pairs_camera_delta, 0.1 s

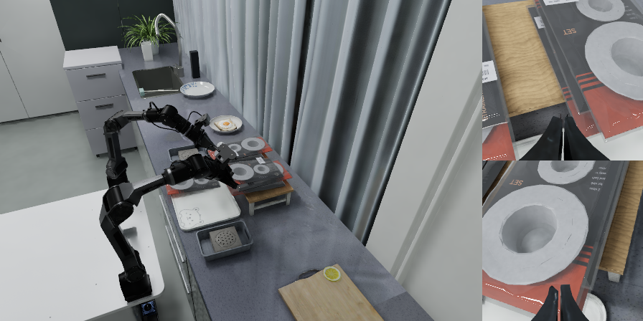R -40 49 1189, 46 15 87, 67 58 -46, 0. L -116 -54 1332, 76 56 33, 5 45 -89, 0. Camera 977, 0 -81 -59

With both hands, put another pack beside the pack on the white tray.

R: position x=+35 y=+22 z=-2 rotation rx=-0.1 ry=-2.6 rz=+3.8 | L: position x=+42 y=-13 z=+8 rotation rx=+3.4 ry=-0.5 rz=-3.6
